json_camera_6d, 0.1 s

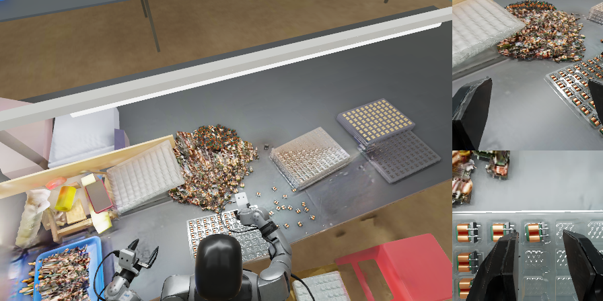R 68 277 1146, -10 11 99, 97 -19 12, 35. L -290 347 921, 34 -60 72, 94 21 -27, 80. Camera 1133, -1 -57 -82
{"right": {"position": [0.068, 0.277, 1.146], "rotation": [-0.205, -0.975, 0.089, 0.974, -0.193, 0.121], "gripper": 0.035}, "left": {"position": [-0.290, 0.347, 0.921], "rotation": [-0.009, -0.773, -0.635, 0.940, 0.210, -0.269], "gripper": 0.080}}

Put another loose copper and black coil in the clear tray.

{"right": {"position": [0.082, 0.267, 1.134], "rotation": [-0.111, -0.989, 0.094, 0.992, -0.105, 0.067], "gripper": 0.035}, "left": {"position": [-0.290, 0.347, 0.921], "rotation": [-0.008, -0.773, -0.635, 0.940, 0.211, -0.269], "gripper": 0.080}}
